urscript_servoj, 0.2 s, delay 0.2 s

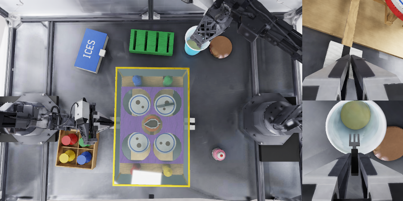R joints -45 5 5 0 75 1, 285 -183 188, 5 6 -100, 70 -71 -1, 8. L joints -5 -1 75 1 -42 -24, -21 150 64, -6 -85 -53, -92 -16 35, 0. Camera -2 -7 865, 9 1 -100, 0 -100 -1
servoj([-0.7877, 0.0922, 0.0871, -0.0068, 1.3077, 0.0203]) # right
rq_move(220) # right
servoj([-0.0803, -0.0241, 1.3131, 0.0096, -0.7375, -0.4220]) # left
rq_move(255) # left

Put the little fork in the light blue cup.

servoj([-0.7965, 0.1576, 0.1573, -0.0061, 1.1738, 0.0122]) # right
rq_move(255) # right
